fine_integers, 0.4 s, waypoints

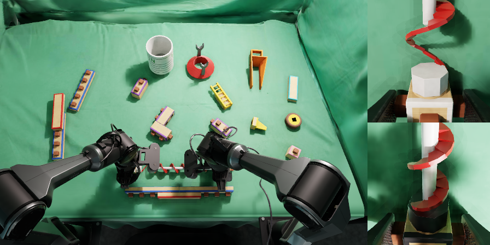R 191 -137 17, -2 -28 -96, 100 -2 -2, 53. L 197 147 20, 0 1 -100, -100 1 0, 53. Camera 0 0 851, 38 -2 -92, -2 -100 1
19059,-13726,1732,20990,20542,-3171,5310,19662,14747,1996,-21963,22292,108,5333

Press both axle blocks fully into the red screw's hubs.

18986,-13766,1678,20846,20721,-3021,6980,19491,14920,1913,-21985,22310,262,7026
